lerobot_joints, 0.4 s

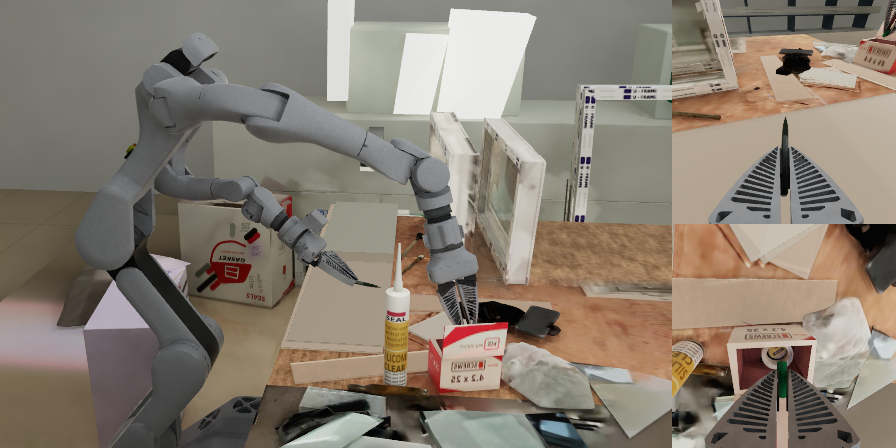R joints 54 -41 -135 -62 14 -4 52, 685 -423 122, 28 -19 -94, 94 27 22, 11. L joints 89 4 28 -136 10 42 9, 410 7 27, 80 -23 -55, -28 -96 -1, 9. Camera 544 -1768 840, -9 93 -34, 100 10 0
{"right_j1.pos": 54.5, "right_j2.pos": -40.6, "right_j3.pos": -135.1, "right_j4.pos": -62.3, "right_j5.pos": 14.3, "right_j6.pos": -4.5, "right_j7.pos": 52.0, "right_grip.pos": 9, "left_j1.pos": 88.6, "left_j2.pos": 4.0, "left_j3.pos": 27.8, "left_j4.pos": -135.7, "left_j5.pos": 9.5, "left_j6.pos": 42.3, "left_j7.pos": 8.6, "left_grip.pos": 7}

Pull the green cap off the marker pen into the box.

{"right_j1.pos": 52.0, "right_j2.pos": -39.4, "right_j3.pos": -134.6, "right_j4.pos": -59.5, "right_j5.pos": 14.5, "right_j6.pos": -3.7, "right_j7.pos": 51.0, "right_grip.pos": 3, "left_j1.pos": 88.6, "left_j2.pos": 4.0, "left_j3.pos": 27.9, "left_j4.pos": -135.8, "left_j5.pos": 9.6, "left_j6.pos": 42.5, "left_j7.pos": 8.6, "left_grip.pos": 27}
